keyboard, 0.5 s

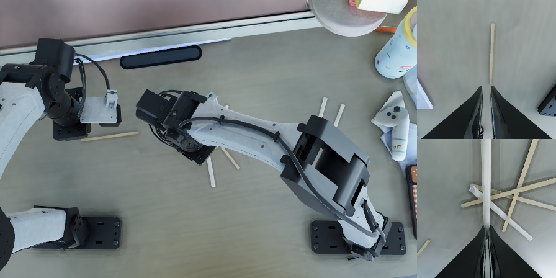R -53 831 194, -2 100 2, 79 3 -62, 7. L -289 783 235, 2 100 1, 14 1 -99, 16. Camera 856, -2 97 25, 100 2 0

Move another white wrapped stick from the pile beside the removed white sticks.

R> r5 j1 x5 L> x1
